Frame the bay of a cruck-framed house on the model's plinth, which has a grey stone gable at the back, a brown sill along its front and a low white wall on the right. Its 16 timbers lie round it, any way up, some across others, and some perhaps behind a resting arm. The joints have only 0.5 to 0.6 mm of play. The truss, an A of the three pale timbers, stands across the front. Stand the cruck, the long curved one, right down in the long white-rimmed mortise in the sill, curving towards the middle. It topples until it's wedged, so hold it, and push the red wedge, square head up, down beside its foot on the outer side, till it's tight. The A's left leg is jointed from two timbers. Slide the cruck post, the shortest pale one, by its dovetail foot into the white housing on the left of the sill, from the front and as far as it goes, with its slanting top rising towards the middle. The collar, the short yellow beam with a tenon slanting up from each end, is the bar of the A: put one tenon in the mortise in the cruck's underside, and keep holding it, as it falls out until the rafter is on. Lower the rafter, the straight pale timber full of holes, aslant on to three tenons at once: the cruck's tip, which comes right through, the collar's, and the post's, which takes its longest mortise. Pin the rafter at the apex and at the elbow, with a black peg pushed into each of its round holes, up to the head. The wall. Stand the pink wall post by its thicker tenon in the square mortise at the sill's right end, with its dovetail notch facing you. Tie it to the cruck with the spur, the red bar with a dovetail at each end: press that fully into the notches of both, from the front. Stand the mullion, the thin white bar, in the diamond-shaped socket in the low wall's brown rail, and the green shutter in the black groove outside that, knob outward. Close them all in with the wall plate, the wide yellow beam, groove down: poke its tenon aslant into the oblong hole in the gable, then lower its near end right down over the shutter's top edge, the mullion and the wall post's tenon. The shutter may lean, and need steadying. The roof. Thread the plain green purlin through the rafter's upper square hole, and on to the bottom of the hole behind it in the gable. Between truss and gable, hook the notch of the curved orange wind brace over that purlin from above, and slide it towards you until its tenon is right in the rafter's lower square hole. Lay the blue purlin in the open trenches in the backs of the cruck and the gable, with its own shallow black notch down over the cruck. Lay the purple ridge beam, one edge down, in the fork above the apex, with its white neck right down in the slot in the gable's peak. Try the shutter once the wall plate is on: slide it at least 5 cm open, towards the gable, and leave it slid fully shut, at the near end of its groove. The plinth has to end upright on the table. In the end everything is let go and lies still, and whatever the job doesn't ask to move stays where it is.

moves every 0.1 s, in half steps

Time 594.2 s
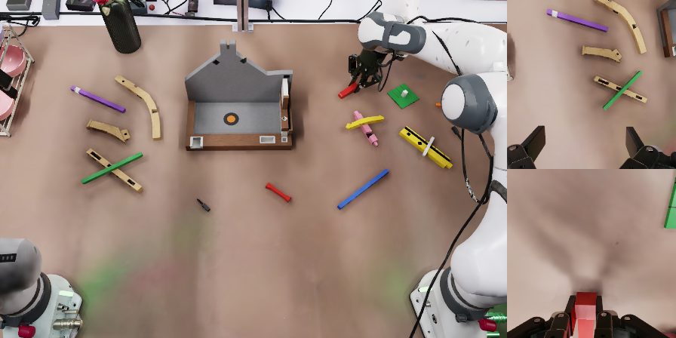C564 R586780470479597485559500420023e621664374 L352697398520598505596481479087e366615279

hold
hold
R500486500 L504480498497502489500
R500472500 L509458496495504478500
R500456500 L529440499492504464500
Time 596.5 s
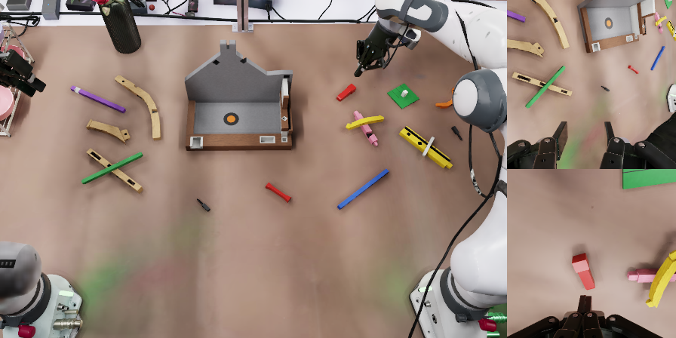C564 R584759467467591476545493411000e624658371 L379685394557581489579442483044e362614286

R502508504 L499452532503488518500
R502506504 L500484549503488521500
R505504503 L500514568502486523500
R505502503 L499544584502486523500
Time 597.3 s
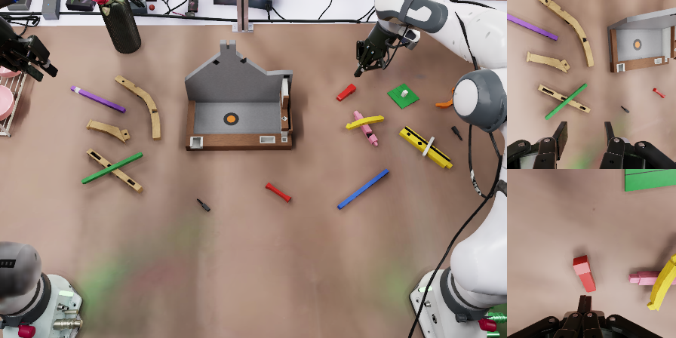C564 R584760468467592476546493411000e624659371 L381690407542591497591458493044e365614291

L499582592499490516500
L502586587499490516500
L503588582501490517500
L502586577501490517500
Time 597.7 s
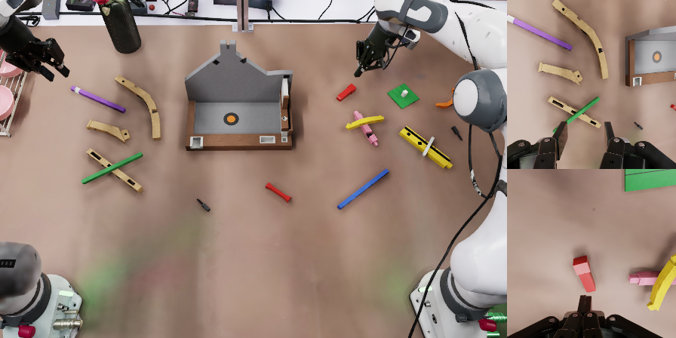C564 R584760468467592476546493411000e624659371 L381701417534594499594466498044e365614300

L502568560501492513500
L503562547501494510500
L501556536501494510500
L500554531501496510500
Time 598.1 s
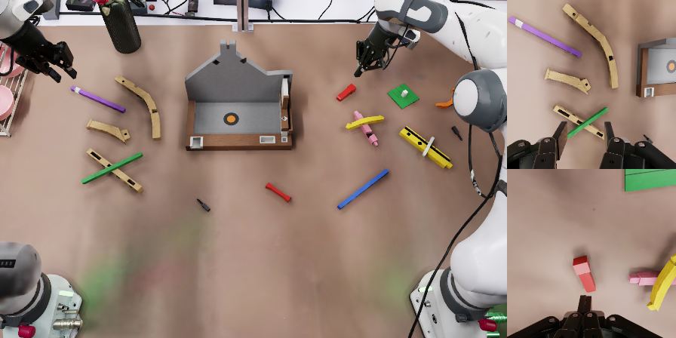C564 R584760468467592476546493411000e624659371 L381709421529596500596471501044e366614305

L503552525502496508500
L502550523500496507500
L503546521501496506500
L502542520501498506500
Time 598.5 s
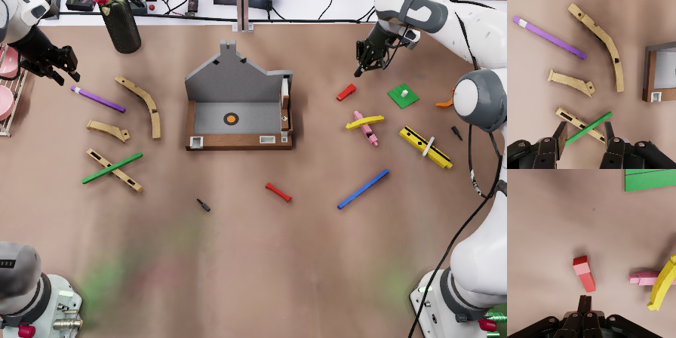C564 R584760468467592476546493411000e624659371 L381713422526596501596474503044e366614307

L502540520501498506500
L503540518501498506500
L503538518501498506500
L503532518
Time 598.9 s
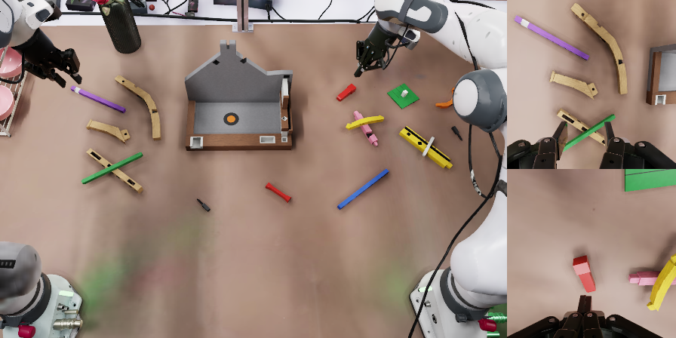C564 R584760467467592476546493411000e624659371 L381716423525597501597475504044e366615308

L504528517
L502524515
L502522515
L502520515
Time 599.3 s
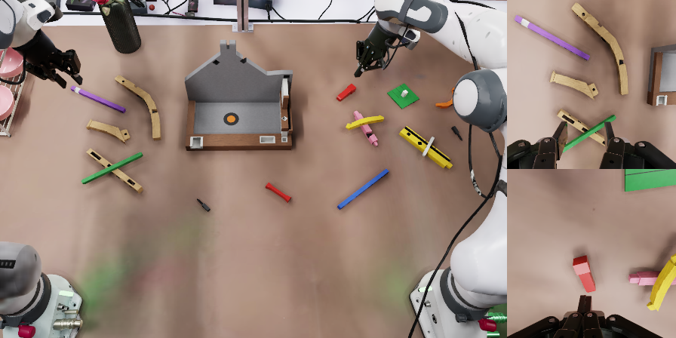C564 R584760467467592476546493411000e624659371 L381717423524597501597476504044e366615308

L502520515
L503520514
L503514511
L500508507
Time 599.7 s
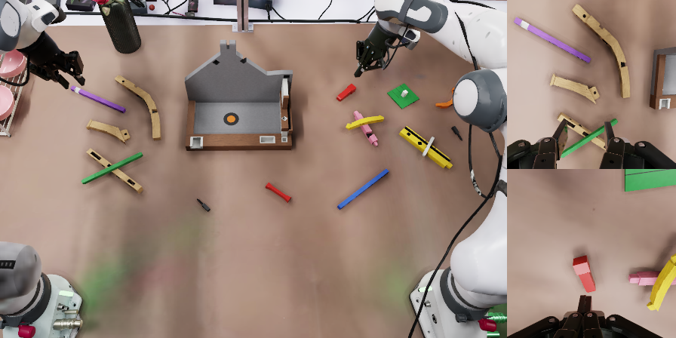C564 R584760467467592476546493411000e624659371 L381720425523597502597477504044e366615310

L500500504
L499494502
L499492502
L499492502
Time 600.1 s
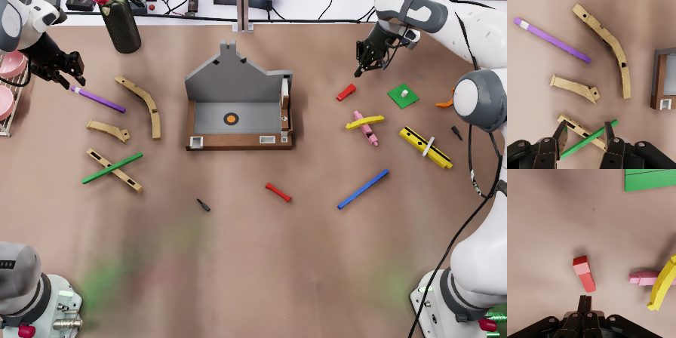C564 R584760467467592476546493411000e624659371 L381720425523597502597477504044e366615311

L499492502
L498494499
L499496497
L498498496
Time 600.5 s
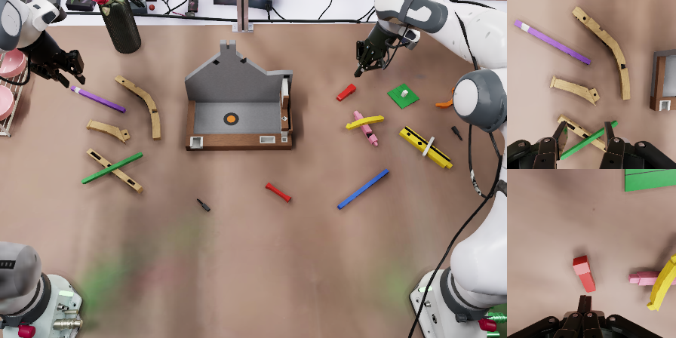C564 R584760467467592476546493411000e624659371 L381720426523597502597477504044e366615311

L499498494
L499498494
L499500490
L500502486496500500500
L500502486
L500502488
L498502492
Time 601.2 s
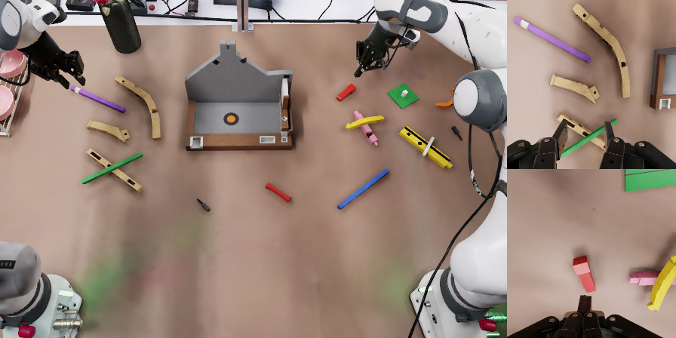C564 R584760467467592476546493411000e624659371 L381720425523597501597477504044e366615311

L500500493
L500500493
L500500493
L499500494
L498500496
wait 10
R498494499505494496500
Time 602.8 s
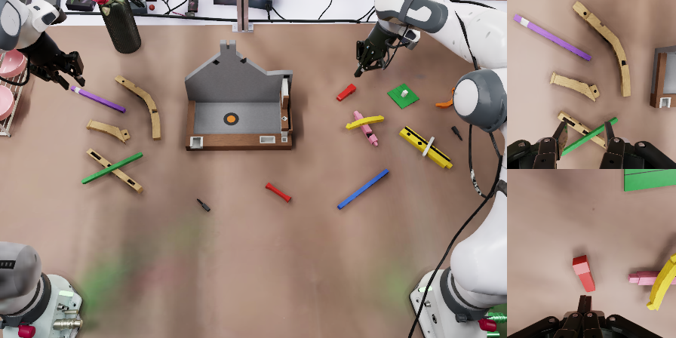C564 R584760467467592476546494411000e624658371 L381720424523597500597477505044e366615311

R497486498510486492500
R487496494516478486538
R474510488521470482538
R469528485521470482537
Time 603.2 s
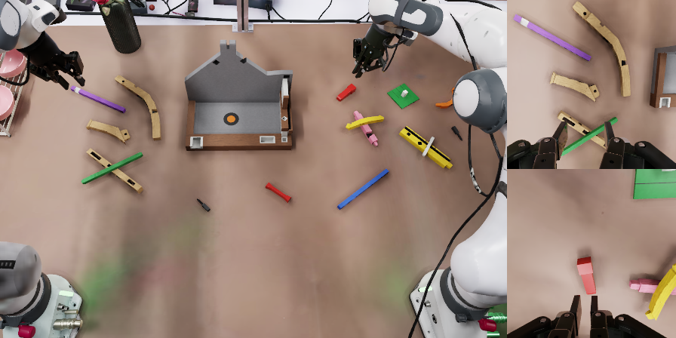C564 R582760468475595481555498417020e622655370 L381720424523597500597477505044e366615311

R473536483520472484524
R484536485516476486512
R497532489511484490500
R504524493507492493500
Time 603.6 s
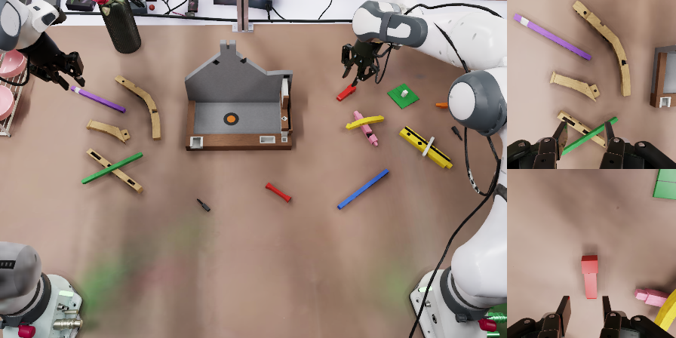C564 R579765466482597486564501424038e619653368 L381720424523597500597477505044e366615310

R507520497503496495500
R506518499503496495500
R502518501
R499518502
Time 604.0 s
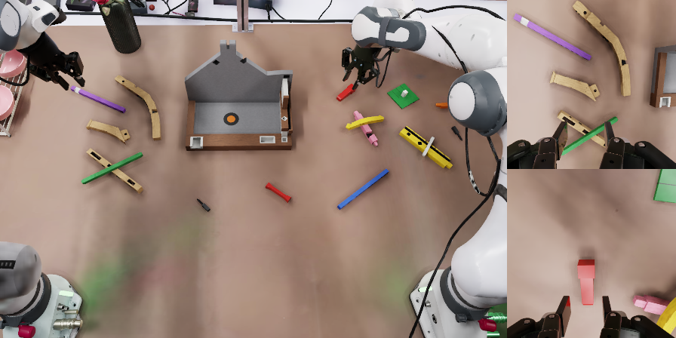C564 R580768465483598487566501425038e619653368 L381720424523597500597477505044e366615310

R498516503
R497512505
R499508506
R499508506
R497508508
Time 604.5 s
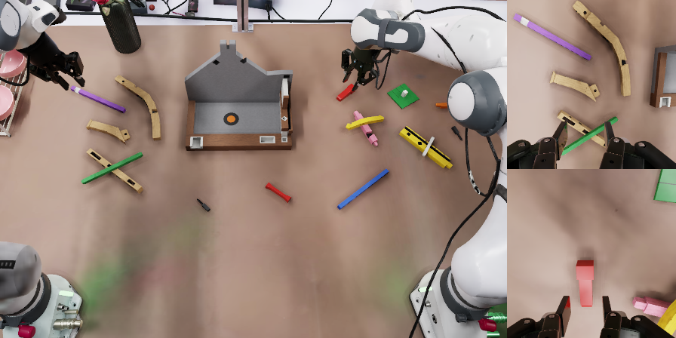C564 R580769465484598487566501425038e618653368 L381720424523597500597477505044e366615310

R496506507
R497506505
R497506505
R499506506
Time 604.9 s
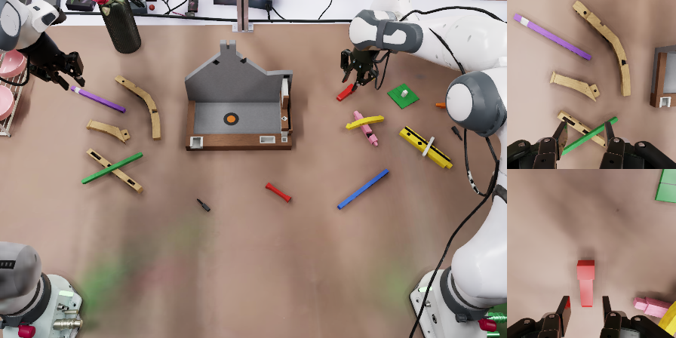C564 R579769465485598487567500425038e618653368 L381720424523597500597477505044e366615310

R499504506
R499504506
R499502506
R499500506
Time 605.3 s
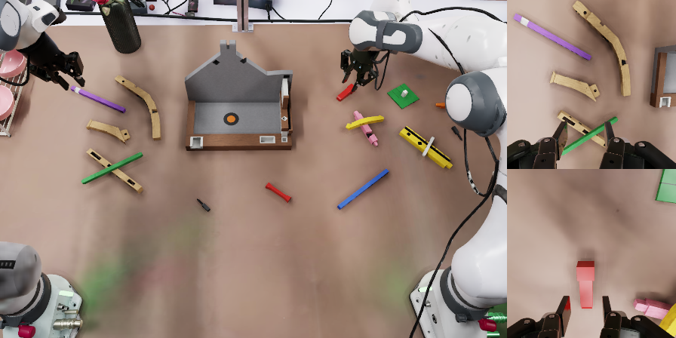C564 R579770465485598487566500425038e618654368 L381720424523597500597477505044e366615310

R499500506
hold
hold
hold
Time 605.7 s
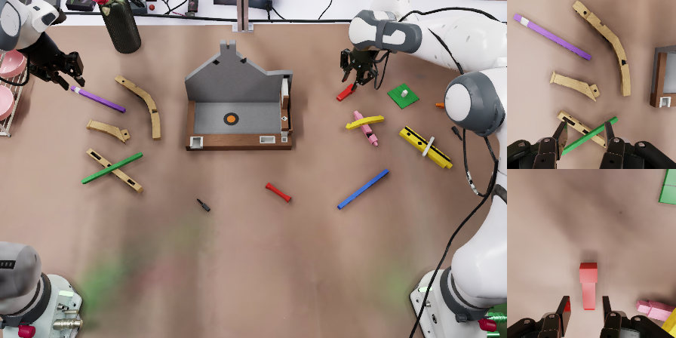C564 R579770466485598488566501425038e617654368 L381720424523597500597477505044e366615310

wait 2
R500498496
R500498496
R500498496
R500498496
R498516492498500499513
R496532491497500501513
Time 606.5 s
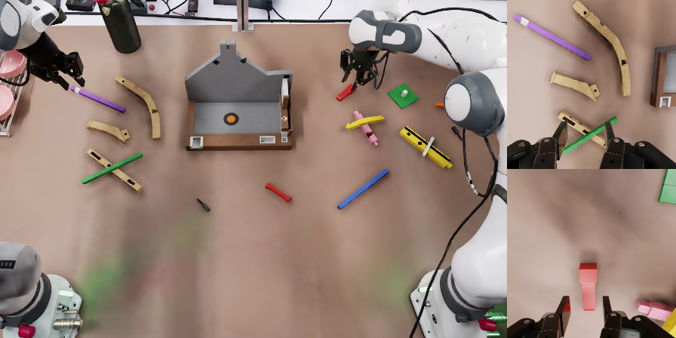C564 R579770465485598487566500425045e617655368 L381720424523597500597477505044e366615310

R495534490497500501512
R494540491
R492536495
R491532499
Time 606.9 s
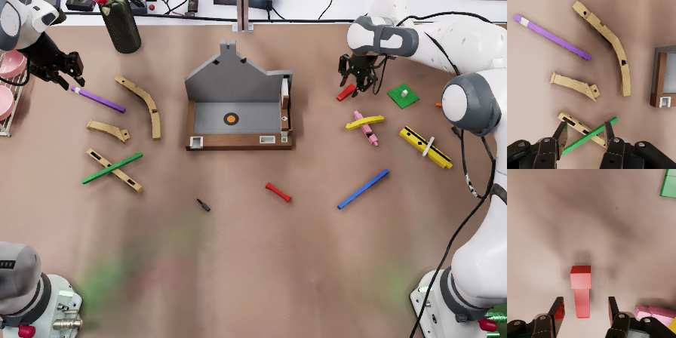C564 R579776463485598485566498425052e617657369 L381720424523597500597477505044e366615310

R489522503
R491518504
R491516504
R492514505
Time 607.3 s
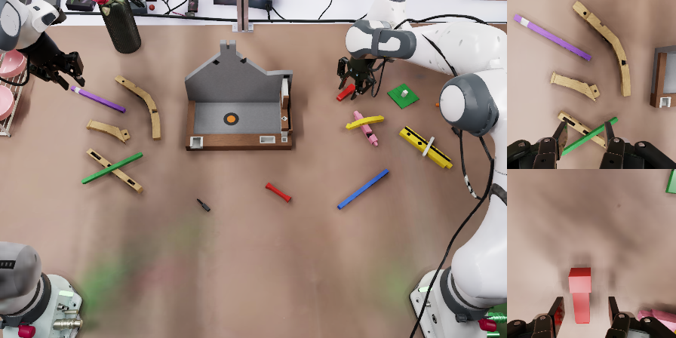C564 R579778463485598485566498425052e617658370 L381720424523597500597477505044e366615310

R492516505
R492518505
R492518505
R492516505
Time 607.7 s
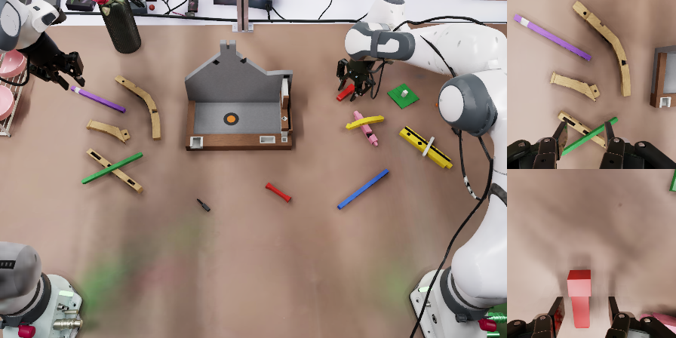C564 R579780463485598485566498425052e617659371 L381720424523597500597477505044e366615310

R492512505
R492508505
R492504505
R494504506
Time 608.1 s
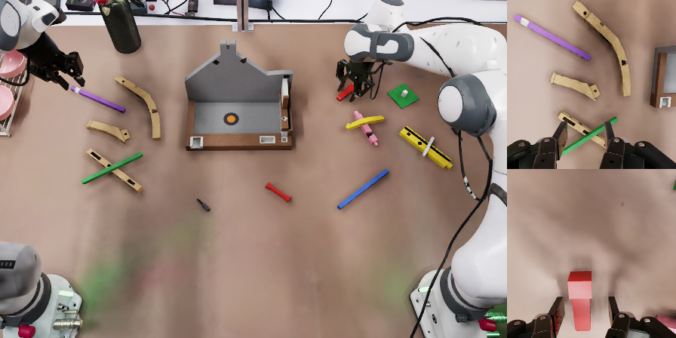C564 R579781463485598485566499425052e617659371 L381720424523597500597477505044e366615310

R495504504
R497504501
hold
hold
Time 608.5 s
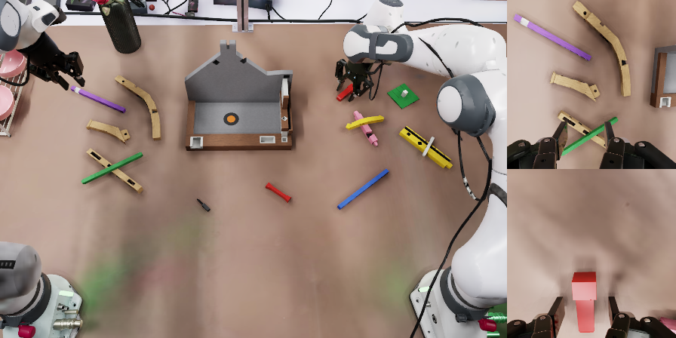C564 R578781464485598486566500425052e616659371 L381720424523597500597477505044e366615310

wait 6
R499496497
R499496497
R499496497499500502460
R501496498499500502460
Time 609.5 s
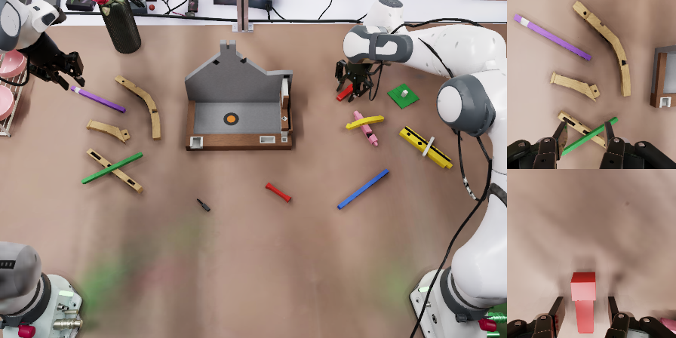C564 R578782464485598486566500425043e616659371 L381720424523597500597477505044e366615310

R501496498499500502460
R501496498499500502466
R500494496499500502482
R502494497499500502482
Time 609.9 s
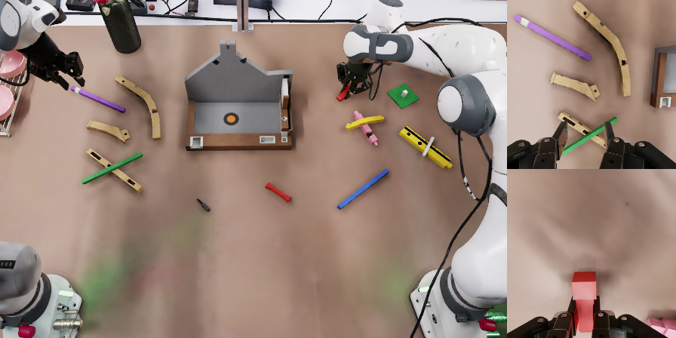C564 R578781464485598486566500425018e617659371 L381720424523597500597477505044e366615310

R502494497499500502482
R500494496
R500494496
R502494497
R502494497
R500494496
R500494496
R500494496
R499496497
hold
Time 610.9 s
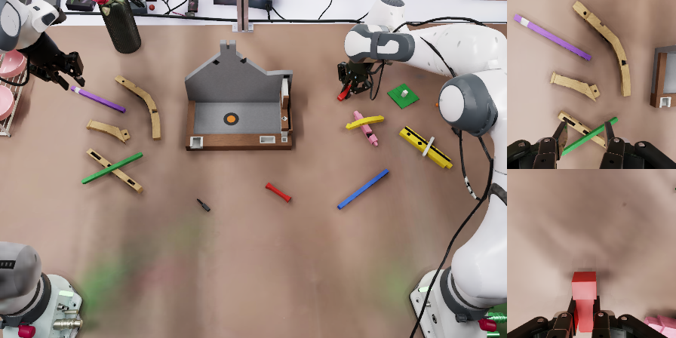C564 R578780464485598486566500425018e617659370 L381720424523597500597477505044e366615310

hold
hold
R498486499
R498472499
R500458500
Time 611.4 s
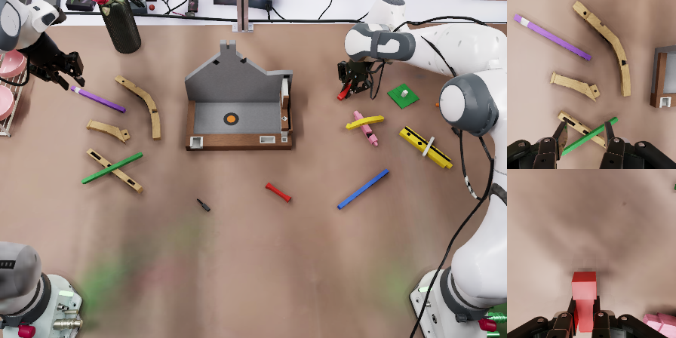C564 R578779464484598486566500425018e617658370 L381720424523597500597477505044e366615310

R501448498
R498442496500504500490
R495440492498506499490
R480446483499510497490
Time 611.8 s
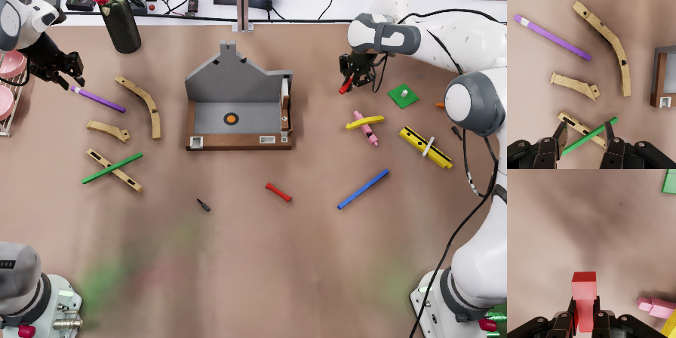C564 R578770464483598487566501425018e617653368 L381720424523597500597477505044e366615310

R468454473499514497490
R446470459499518494490
R429482448499518494490
R432492455500516496490
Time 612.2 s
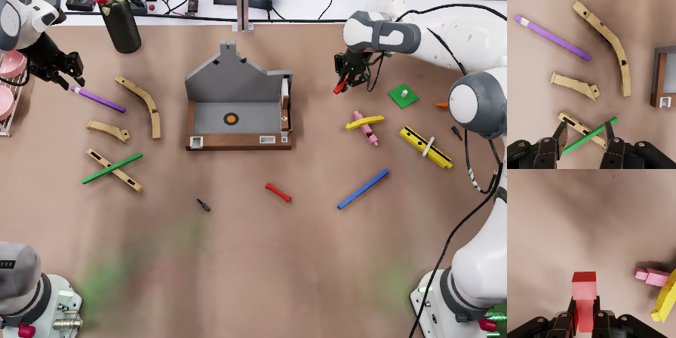C564 R570765458483598486562500422018e616648364 L381720424523597500597477505044e366615310

R431504459503518495490
R435514461503520495490
R455514474503518495490
R467526484503516495490
